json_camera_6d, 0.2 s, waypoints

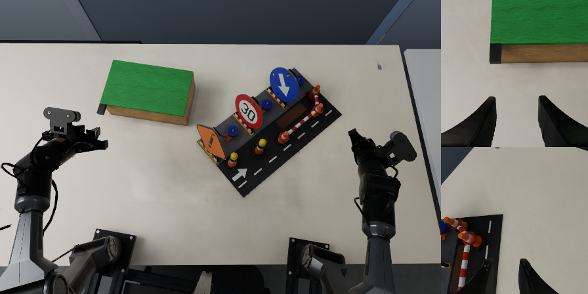R 399 -7 811, 27 -44 85, 60 77 21, 21. L -364 -46 815, 10 -39 91, 99 16 -4, 38. Camera 970, 1 -30 -95
{"right": {"position": [0.399, -0.007, 0.811], "rotation": [0.749, -0.458, -0.478, 0.602, 0.771, 0.205], "gripper": 0.021}, "left": {"position": [-0.364, -0.046, 0.815], "rotation": [0.129, -0.906, -0.403, 0.987, 0.158, -0.037], "gripper": 0.038}}

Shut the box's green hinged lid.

{"right": {"position": [0.400, -0.006, 0.812], "rotation": [0.751, -0.462, -0.471, 0.603, 0.772, 0.203], "gripper": 0.020}, "left": {"position": [-0.364, -0.038, 0.809], "rotation": [0.120, -0.906, -0.406, 0.989, 0.146, -0.033], "gripper": 0.038}}
